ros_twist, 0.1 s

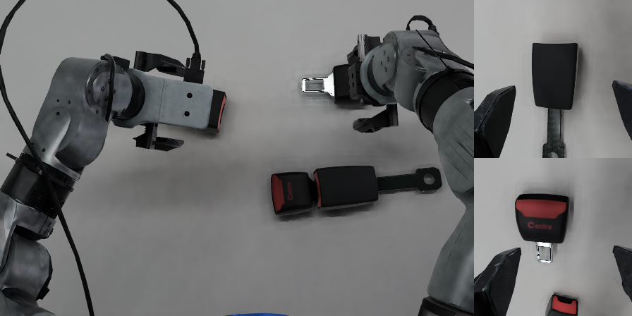R 339 -162 63, 11 14 -98, -99 5 -10, 71. L 339 54 73, 7 -48 -87, -95 24 -21, 73. Camera 88 10 964, 20 -2 -98, -10 -100 0

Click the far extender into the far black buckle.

right_twist: {linear: {x: 0.013, y: -0.005, z: 0.000}, angular: {x: 0.02, y: -0.04, z: -0.01}}
right_gripper: {position: 0.072}
left_twist: {linear: {x: 0.011, y: -0.004, z: 0.001}, angular: {x: 0.01, y: -0.02, z: -0.02}}
left_gripper: {position: 0.074}
